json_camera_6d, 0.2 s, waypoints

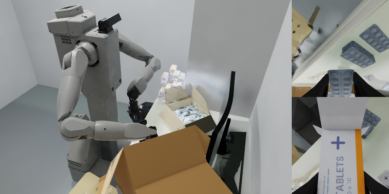R -11 266 1449, -22 29 93, 94 -21 28, 51. L -66 182 1587, 14 96 23, 93 -21 29, 34. Camera 1134, 0 -83 -56
{"right": {"position": [-0.011, 0.266, 1.449], "rotation": [-0.273, -0.935, 0.227, 0.938, -0.206, 0.280], "gripper": 0.051}, "left": {"position": [-0.066, 0.182, 1.587], "rotation": [-0.328, -0.171, 0.929, 0.934, -0.205, 0.292], "gripper": 0.034}}

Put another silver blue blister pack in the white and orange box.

{"right": {"position": [-0.011, 0.266, 1.449], "rotation": [-0.273, -0.935, 0.227, 0.938, -0.205, 0.281], "gripper": 0.048}, "left": {"position": [-0.066, 0.184, 1.577], "rotation": [-0.323, -0.168, 0.931, 0.936, -0.200, 0.289], "gripper": 0.031}}
